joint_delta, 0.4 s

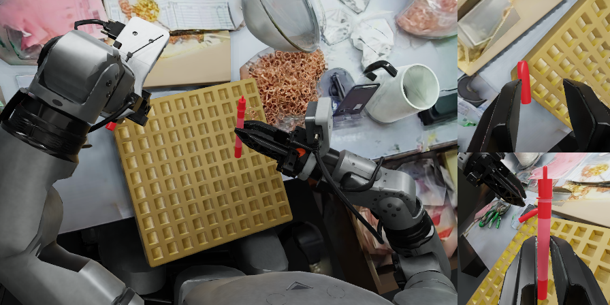R joints -13 -39 18 -33 77 44 -2, 244 -3 288, 44 85 -28, 69 -52 -50, 10. L joints -72 58 -49 14 -96 91 6, 287 146 254, 8 -28 -96, -51 -84 20, 34. Camera 164 206 856, 8 -31 -95, -4 -95 31

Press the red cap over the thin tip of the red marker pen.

R500500500500500499500490 L352407244650497509454501
